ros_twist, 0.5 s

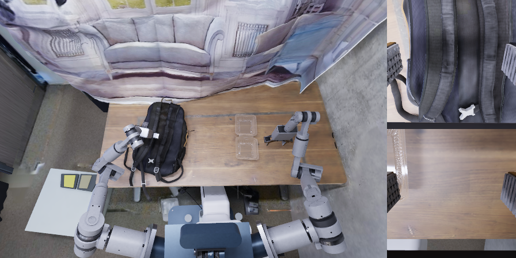R 451 -421 139, 0 0 -100, -2 -100 0, 81. L 506 284 204, 33 -4 -94, -24 -97 -5, 81. Camera 6 36 1322, 42 0 -91, -3 -100 -1

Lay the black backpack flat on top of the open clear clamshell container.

right_twist: {linear: {x: 0.000, y: 0.000, z: 0.000}, angular: {x: 0.00, y: 0.00, z: 0.00}}
right_gripper: {position: 0.081}
left_twist: {linear: {x: 0.016, y: -0.142, z: -0.051}, angular: {x: -0.04, y: -0.01, z: -0.08}}
left_gripper: {position: 0.081}
